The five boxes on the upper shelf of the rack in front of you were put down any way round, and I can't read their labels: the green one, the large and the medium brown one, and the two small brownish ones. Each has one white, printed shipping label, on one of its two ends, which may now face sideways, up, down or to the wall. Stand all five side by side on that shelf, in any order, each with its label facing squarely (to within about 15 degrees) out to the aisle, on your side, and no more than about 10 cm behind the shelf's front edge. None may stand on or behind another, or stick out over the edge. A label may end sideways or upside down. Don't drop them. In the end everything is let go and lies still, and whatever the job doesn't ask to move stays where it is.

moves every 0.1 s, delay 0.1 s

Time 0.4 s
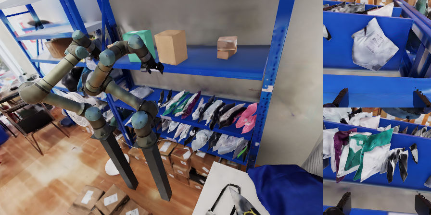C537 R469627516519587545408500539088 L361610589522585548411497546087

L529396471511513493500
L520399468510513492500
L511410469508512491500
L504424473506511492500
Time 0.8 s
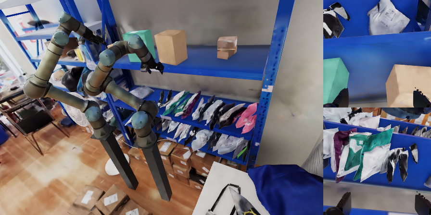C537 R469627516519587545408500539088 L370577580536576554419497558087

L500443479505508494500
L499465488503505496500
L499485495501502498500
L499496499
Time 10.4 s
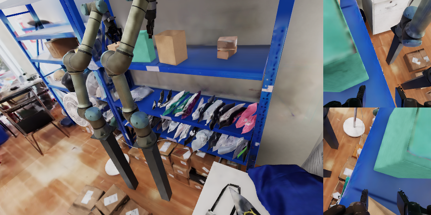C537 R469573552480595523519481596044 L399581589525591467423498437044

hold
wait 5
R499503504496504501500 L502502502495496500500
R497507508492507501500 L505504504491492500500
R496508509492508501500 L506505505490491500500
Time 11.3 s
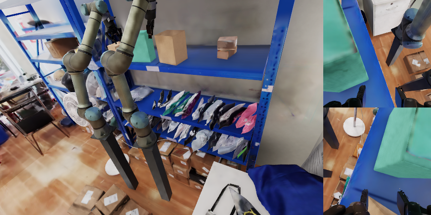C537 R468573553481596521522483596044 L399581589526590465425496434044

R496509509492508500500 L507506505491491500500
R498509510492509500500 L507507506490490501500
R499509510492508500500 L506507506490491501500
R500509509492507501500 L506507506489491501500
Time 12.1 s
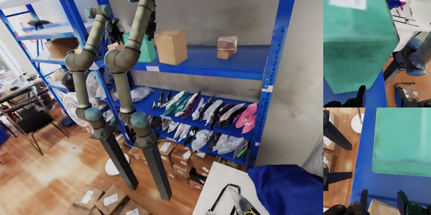C537 R467579560483598505540502592044 L403585592535580451441478422044

R503510509493505501500 L506505505490492501500
R503510508494504502500 L506506505490493501500
R504510508494504504500 L506506505490492501500
R503510508494504504500 L506507505490493501500
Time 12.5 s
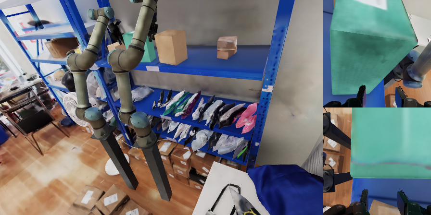C537 R468583563482598498545510589044 L405586594539574445448468420044

R501510507496503507500 L507506504490493502500
R499510506498502510500 L508505504490494502500
R500510506498502512500 L508505504490494501500
R497509505500501514500 L507505503492496501500
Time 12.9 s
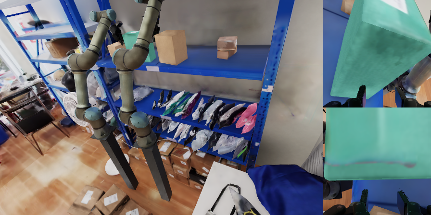C537 R468587566472596494548520586044 L408588595544566439457456421044

R495508504502500515500 L507504502493497500500
R495506502502500513500 L506504501495498501500
R495503502501500507500 L506502499
R494501503 L506502498
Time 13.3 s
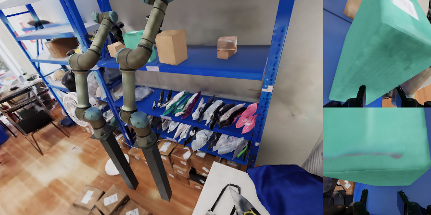C537 R467589567457590495545526586044 L410589596546561436460450423044

R493500504 L508500497
R495500503 L506499497
R495500502 L505500497
R495500502 L504500497
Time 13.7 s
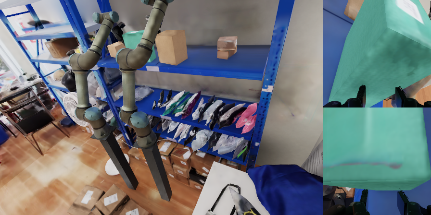C537 R465589568455589495544527586044 L412590595546561436461449423044

R496499502 L504500497
R497500502 L504500497
R498500502 L504500498
R498500501 L502499498
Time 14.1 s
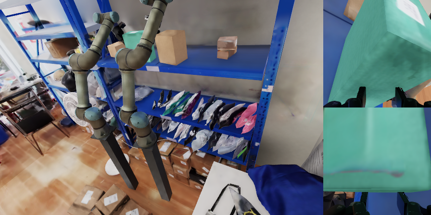C537 R463589569455589495544527586044 L414590595546561436461449423044

R499498501 L501498499
R500495501501500500500 L501496500501500499500
R499493501502501499500 L501493501502500499500
R499491501504501498500 L501492502505501498500
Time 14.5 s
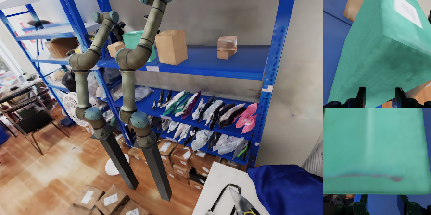C537 R463588569456590496544526586044 L414589594547561436460450423044

R499491502506501497500 L500491503507501497500
R500494501505500498500 L500496502505501498500
R500498501 L500498500
hold
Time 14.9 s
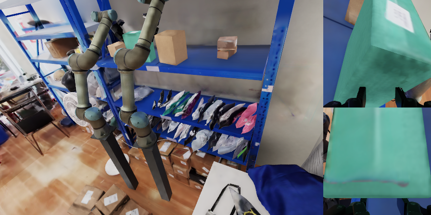C537 R463586570458591501545519587044 L414586595548564440459456420044

hold
hold
R501501500499500500500 L501502500499500501500
R501503499498500501500 L501503499
R500504499497500501500 L501504499497500501500
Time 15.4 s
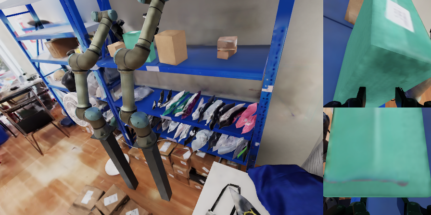C537 R463586570458591501545520587044 L414586595548564440459456420044

R500504499 L500504499
R500504499498500501500 L500503499498500501500
R500504499 L500503500
R500503499498500501500 L500502499498500501500
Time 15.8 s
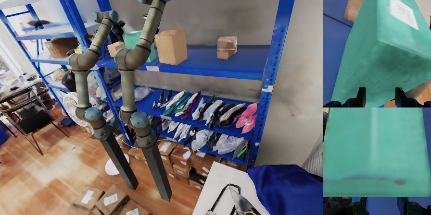C537 R463587570457590499545522586044 L414588595547563438459453422044

R500503499 L500503499
R500502499498500501500 L500503499498500500500
R500503499 L500503500498499500500
R499503499498500501500 L500501499
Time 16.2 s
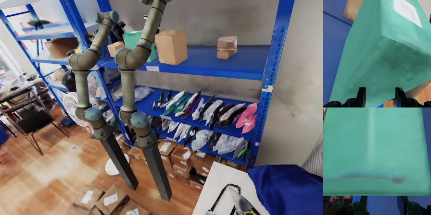C537 R463588570457590498545524586044 L414589594546562437460451423044

R499503498 L500501499
R500502499498500501500 L500501499499500501500
R499502499 L501500499
R498501500 L502500499
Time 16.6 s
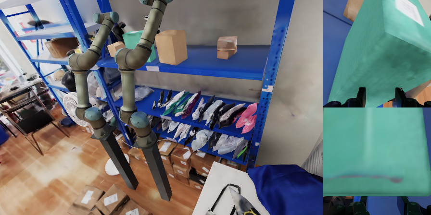C537 R463589569456590496545526586044 L414590594547561436460450423044

R497500500 L502500499
hold
hold
hold
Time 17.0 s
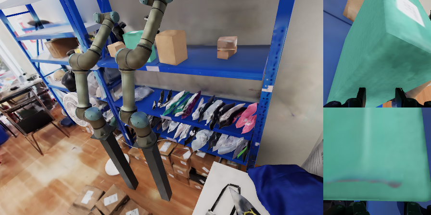C537 R463589570455589495545527585044 L414590594546561436461449423044

hold
R499500500 L501500500
R499500500 L502500499
R499499500 L501499499
hold
R499496501502500499500 L500495501501500499500
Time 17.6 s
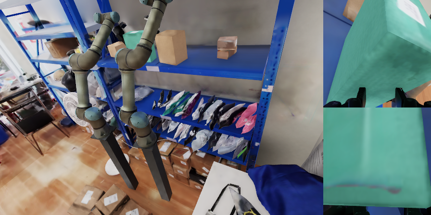C537 R462589569455589495545527585044 L415590594546561435461449424044

R500494502 L500493502503500498500
R500491503505500497500 L500491503505500498500
R500490502506500496500 L499492504507501497500
R500494502505500497500 L498494502505501498500
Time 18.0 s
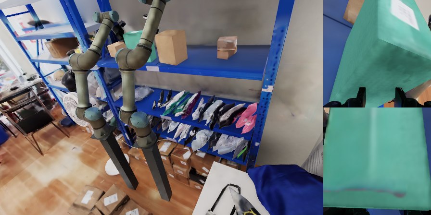C537 R462587570457590498545523586044 L415587594547563438459453422044

R500497501 L499497500
hold
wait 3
R500501501 L498501500499500501500
R498503502499500501500 L498502501
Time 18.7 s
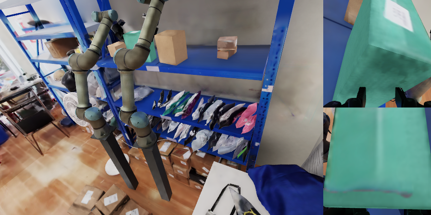C537 R462586570459591501546520587044 L415586595548564439458456421044

R496503502 L498504502498499501500
R495503502498500501500 L498505503
R496503502 L498504503498499501500
R497503502498500501500 L498502502
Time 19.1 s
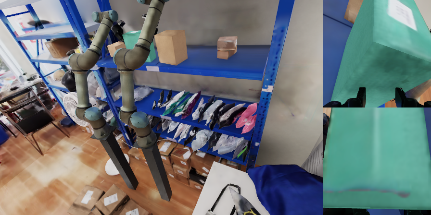C537 R461587571458591500545521587044 L414587595547563439459454421044

R497503501 L498503502
R497503501498500501500 L499504502498500500500
R496502501 L498502501
R497502502499499501500 L499502501
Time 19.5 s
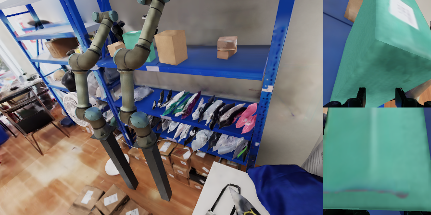C537 R460588572457590498545523586044 L413588595547563438460453422044

R497502501 L499503502499500501500
R497502501498500501500 L499503502
R497502501 L499502502
R497502501 L500503502
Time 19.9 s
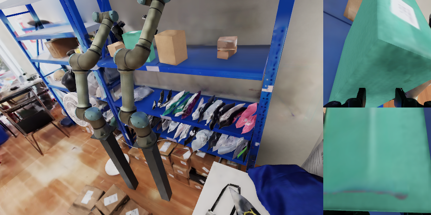C537 R459588572457590497545524586044 L413588595546562437460451422044

R497502501499500501500 L500503502498499500500
R497501501 L499503502
R497501501 L499502502
R497502501499499501500 L499503502
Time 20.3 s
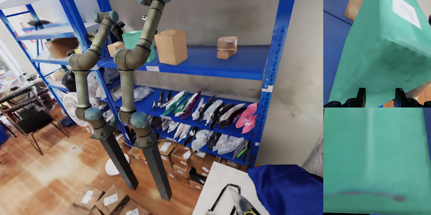C537 R459589572456590496545525586044 L412589595547561436460450423044

R497502501 L499503502499500501500
R497501501 L500503501
R498501500
L501502501
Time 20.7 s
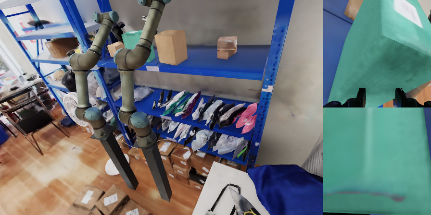C537 R458589573456590495544526586044 L412589596546561436461450423044

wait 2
R498500500
R498500501 L502501500
R498499501 L502500500
R499498501 L501499500
R499495500 L501495500501500499500
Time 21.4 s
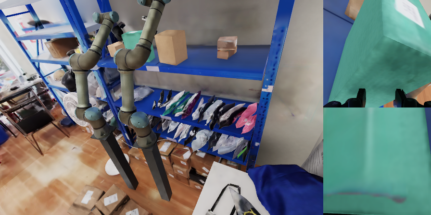C537 R458589573456590495544526586044 L412590596546561436461449423044

R499493501502501499500 L501493500502500499500
R499491502504501498500 L501491502505501498500
R499491503507501497500 L501491503506501497500
R499493501505500498500 L501494502505501497500
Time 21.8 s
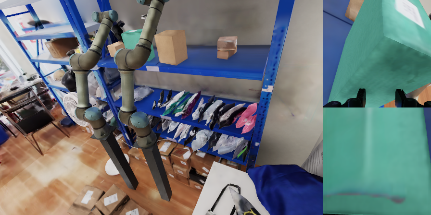C537 R458587573457590498545523586044 L412587596547563438460453421044

R499496500 L500497500
L500498498
L500498499
L500498499
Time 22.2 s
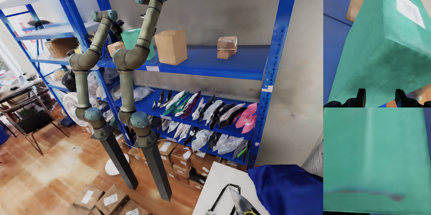C537 R458586573459591501545520587044 L412587597548564440459456420044

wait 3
R498497502504500498500 L501497501504500499500
R498495503507500496500 L501494502508501497500
R498492504514501492500 L500492504514502494500
R497490505517501490500 L501491505518502492500
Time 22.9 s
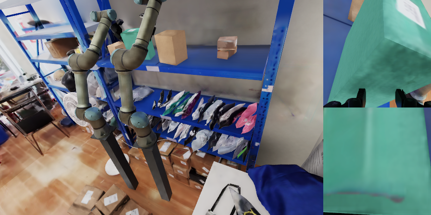C537 R458585574461592504546515588044 L412586598548566443458460419044

R497492505520501489500 L500494506521502492500
R497495506520501489500 L500496506521502492500
R497499506520501489500 L501499507521502492500
R498500506520501489500 L501501507521502491500
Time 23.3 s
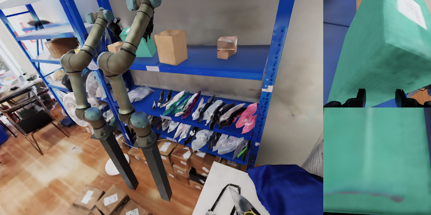C537 R458583576473593526547489587044 L412584600553574459453485413044

R498503507519501489500 L501503507521501491500
R497505506519501489500 L501505507521501491500
R498508507519501489500 L501507507521501492500
R498509507520501489500 L501509507521501492500
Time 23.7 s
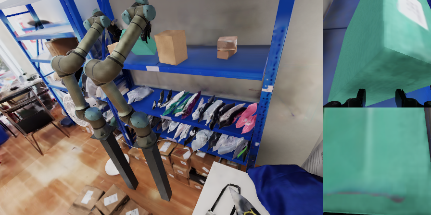C537 R457585578487586549545461581044 L412586604561576479452514413044

R498511507519501490500 L501510507520501492500
R498512506518501490500 L501511506518500492500
R498509504513500493500 L501508504513500494500
R498509504511500494500 L501508503512500495500
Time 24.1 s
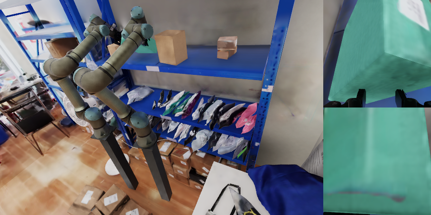C537 R457589581498573568539438568044 L413590607568573498454540421044

R499510505511500494500 L501509504512500495500
R499511505512501494500 L501510504513500495500
R499511505511500494500 L501510504512500495500
R499512504511500494500 L502511503511500495500
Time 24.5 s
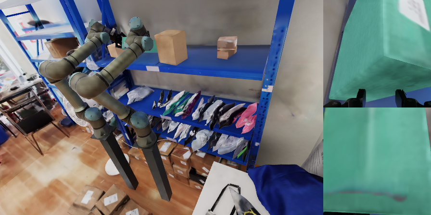C537 R457594583505561579534425556044 L413595610573568511458556429044

R499512504509500494500 L501510503510500495500
R498511503508501495500 L501510502508500496500
R498510503507500496500 L501510502507500497500
R499512503507500497500 L501510501507501497500
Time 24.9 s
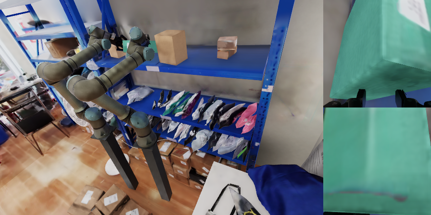C537 R457599584509552585528417547044 L413600611576562519462566436044

R499506502504500498500 L501505500505501498500
R498506500 L500505497
R497506497 L499506496
R496508497 L499508495
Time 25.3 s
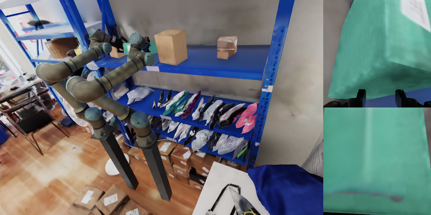C537 R457602584511548587527414544044 L413602612577560522463570439044

R497508497 L499507495
R498505498 L499505495
R498505498 L500504496
R498504499 L500504496
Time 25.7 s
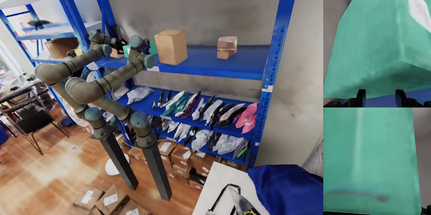C537 R456605583511548587527414544044 L412605611577560522463570439044

R497505498 L500504496
R498504498 L499504496
R498504498 L500503496
R498503499 L500503496
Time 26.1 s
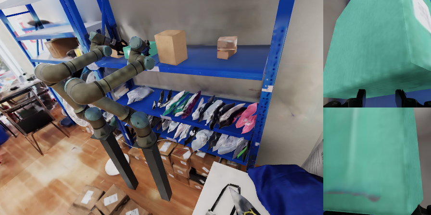C537 R455607582511548587527414544044 L412607610577560522463570439044

R498503499 L500502496
R498503499 L500502497
R498502499 L500502497
L501501497
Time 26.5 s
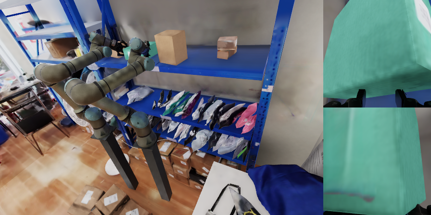C537 R455608582511548587527414544044 L411608609577560522463570439044

R499501500 L500501497
R499501500 L500501497
R498502499 L500502497
R498502499 L501501497
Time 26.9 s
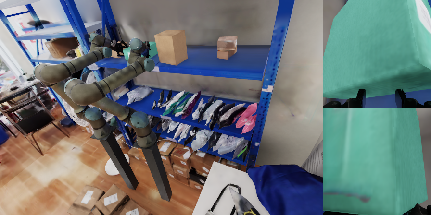C537 R455609582511548587527414544044 L411609609577560522463570439044

R498502499 L501501497
L501501497
R499502500 L500502497
R499502500 L500502497
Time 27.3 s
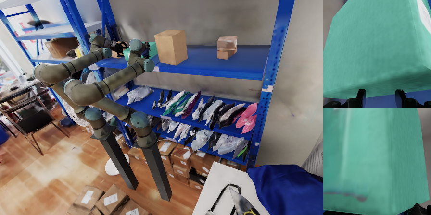C537 R455610581511548587527414544044 L411610609577560522463570439044

R498502499 L500502497
R498502499 L500502497
R498502500 L501502497
L501502498
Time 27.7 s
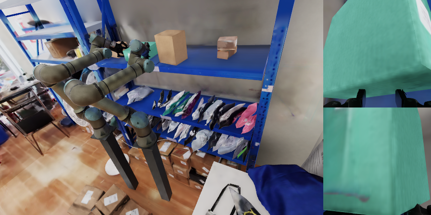C537 R455610581511547587527414543044 L411610609577560522463571440044

L501501498
L501501498
L501501498
L501501498
L501501498
L501501498
L501501498
L501501498
L501501498
L501501498
L501501498
R504500497 L498500500
R509500494 L496500501
R513499492 L494499503
R514499492 L493498505
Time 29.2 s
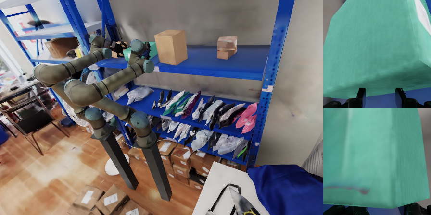C537 R456610580510547588527414543044 L411611608577560521462570440044

R514498492 L492497505
R514497491 L492497505
R510492494 L490498502502498500500
R507487498499501498500 L488498500504497500500
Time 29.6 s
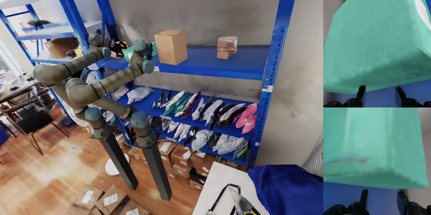C537 R460610577510547587527414544044 L408610610577560521462570440044

R504483500498501497500 L486499498505496500500
R504484501497502497500 L487498498505497500500
R504484500497502497500 L486499498505496500500
R503484501497501498500 L485498498505496500500
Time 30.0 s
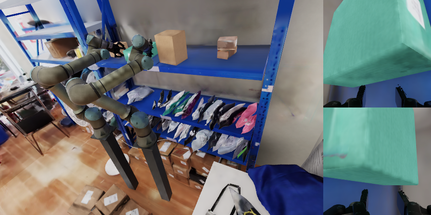C537 R462605577512549586525414545044 L404610609576559527464573442044

R503484502497500498500 L485498498505496500500
R503484503497500498500 L485498498505496500500
R503485503496500498500 L484498498506496500500
R502485502496500498500 L484498498506496500500
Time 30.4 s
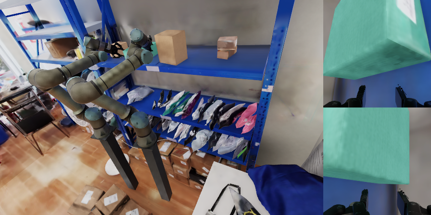C537 R463598578514552584523415548044 L399609608575556535467577445044

R500485503497500499494 L484498499506496501494
R499486505497500500494 L483499499506495501494
R498486506497499500494 L483499499506495500494
R498486507496499500500 L483498498506495500500
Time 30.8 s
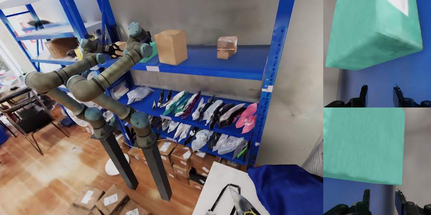C537 R463593579514555582521417552038 L393609608572554543470581450038

R498487506497499500500 L484498498506496500500
R496490508497500501493 L483498499506495500493
R493493509498500502493 L484499500505496500493
R490495511498499503493 L483498500505495500494
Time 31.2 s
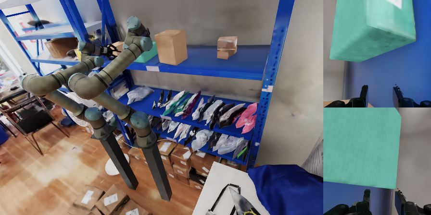C537 R461588582513558580521419555035 L387608607570550551472585454034

R490495511498499503500 L484498500505495501500
R491495510497499502500 L484498500505495501500
R491497510498500502494 L486498502504496500494
R490499510498500503494 L486499504504496500494
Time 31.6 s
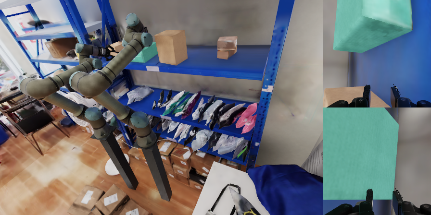C537 R457587586510561579523422558031 L382608607566548558474587458030

R489500511498500503494 L486499505504495500494
R490498512498499503500 L485499504504495501500
R490500511498499503500 L486499504503495501500
R490500511499499503495 L487499505503496501495
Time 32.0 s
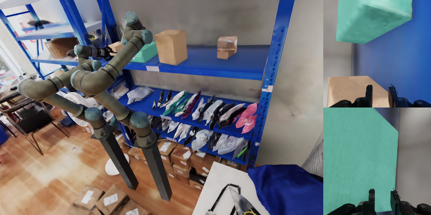C537 R453587590507563577526424560025 L377607609562545564476589460024

R489501510499500503495 L487499507503495500495
R490501511499500503495 L487499508503495500495
R490500511498500503500 L487499508502495500500
R490500511498500503500 L487499508502496501500
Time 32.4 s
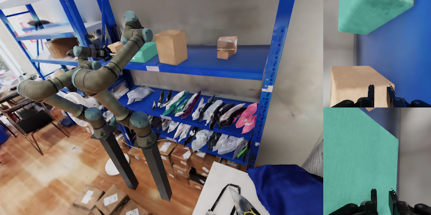C537 R448587594503565576528426562020 L373607611558543569478590462019

R489501511498500503494 L487499508502495501494
R489501511498500503494 L488500509502495501494
R489501511498500502494 L488500509502495501495
R489502511498500503500 L488499509502496501500
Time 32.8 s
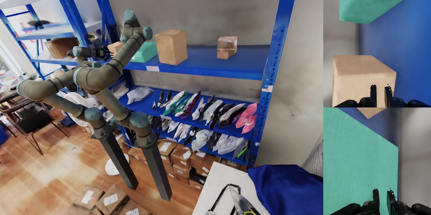C537 R444587598500567574531429564014 L369606614554542573479591463013

R490502511499500503500 L488500509502496501500
R490501511499500503495 L488500509501495500495
R489501510498500502495 L488499509501495500495
R489500511498500502495 L488499510501495500495
